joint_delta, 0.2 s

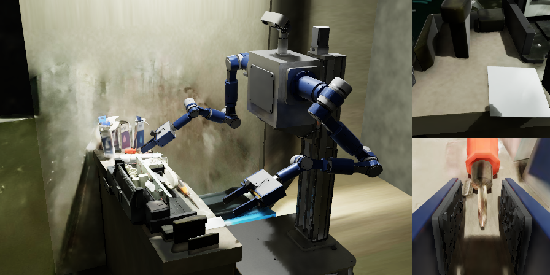R joints -96 76 86 -122 -8 65 26, 519 -374 24, 79 -20 -59, -24 -97 1, 24. L joints -43 -89 108 -144 33 33 -20, 383 396 83, 92 0 -38, -1 -100 -3, 86. Camera 940 1678 841, -32 -88 -34, -94 34 0

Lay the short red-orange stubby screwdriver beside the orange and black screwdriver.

R500499501500503500501491
